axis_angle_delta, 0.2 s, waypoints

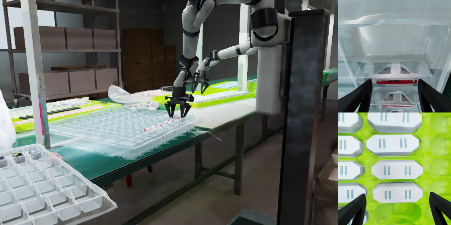R 550 -285 53, 6 34 -94, 98 -17 0, 72. L 290 285 22, -1 16 -99, -100 -9 -1, 53. Camera -451 1287 304, 60 -77 -20, -79 -61 -1

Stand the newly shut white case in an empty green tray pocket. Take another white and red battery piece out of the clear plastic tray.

right position: 0.1 -0.1 0.2; gripper: 5.9
left position: -0.2 0.7 0.1; rotation: 0.72 0.26 0.65 0.9; gripper: 4.7
